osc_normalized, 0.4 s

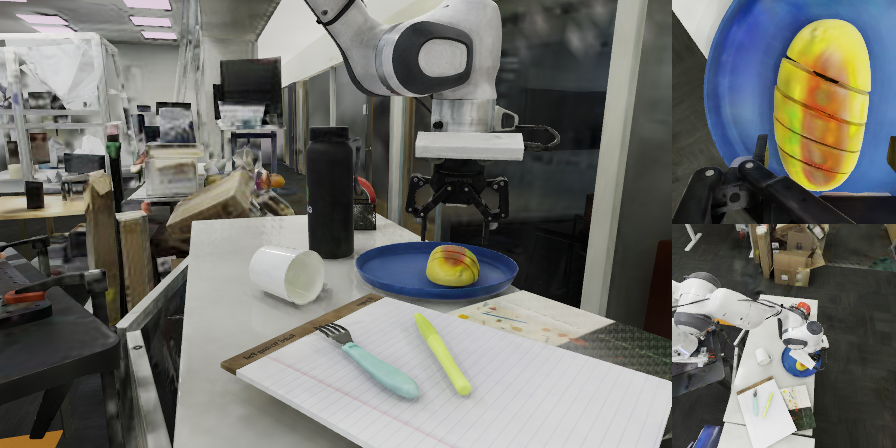R 661 -317 50, 4 5 -100, -52 85 2, 88. Camera 34 -698 238, 68 70 -22, 72 -70 0

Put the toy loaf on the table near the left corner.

[-0.021, 0.009, -0.143, 0.000, 0.000, 0.000, -1.00]
